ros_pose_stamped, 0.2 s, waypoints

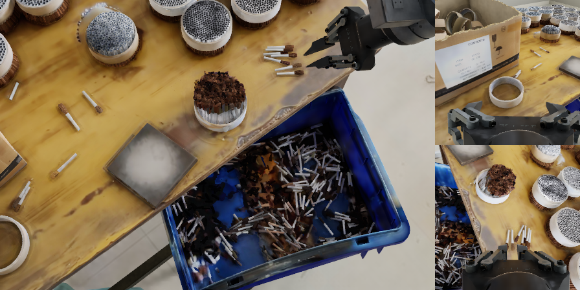R 506 -200 48, 27 46 -85, 96 -13 24, 16. L 304 335 80, 79 -21 -57, -25 -97 0, 103. Camera 143 78 904, 31 -11 -95, -33 -95 0
right_pose: {position: {x: 0.5062, y: -0.2001, z: 0.0483}, orientation: {x: -0.702, y: -0.657, z: -0.265, w: 0.076}}
right_gripper: {position: 0.0164}
left_pose: {position: {x: 0.3038, y: 0.3355, z: 0.0799}, orientation: {x: 0.880, y: -0.111, z: 0.457, w: 0.060}}
left_gripper: {position: 0.1032}

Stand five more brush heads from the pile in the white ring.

right_pose: {position: {x: 0.5061, y: -0.2014, z: 0.0387}, orientation: {x: -0.731, y: -0.618, z: -0.265, w: 0.118}}
right_gripper: {position: 0.0177}
